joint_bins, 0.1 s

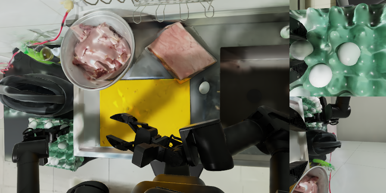R joints -37 -20 65 -149 -61 59 -30, 191 221 464, 23 92 -31, 97 -22 7, 61. L joints 49 50 35 -92 -157 -52 41, 112 628 99, 12 -5 -99, 5 100 -4, 41. Camera 299 7 1081, -1 16 -99, 1 -99 -16

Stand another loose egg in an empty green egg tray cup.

145 120 117 130 119 110 109 149 128 128 128 128 128 128 128 85
